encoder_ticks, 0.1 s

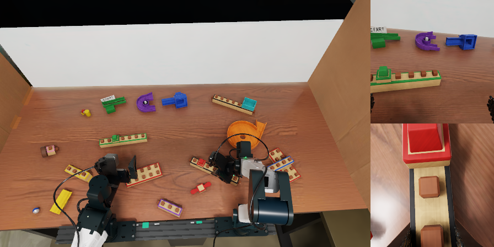R joints -5 80 25 -18 -36 -60, 231 -180 24, 29 54 -79, 88 -47 1, 32. L joints -16 9 4 -6 -4 -10, 241 201 160, 96 -18 -20, -16 -98 13, 103. Camera -150 -30 964, 56 -2 -83, -4 -100 0
1990,2956,2332,1838,1642,1365,32,1869,2150,2090,1982,2007,1935,103

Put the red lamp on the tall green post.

1989,2961,2331,1836,1645,1364,0,1699,2325,2184,1953,1782,1774,103
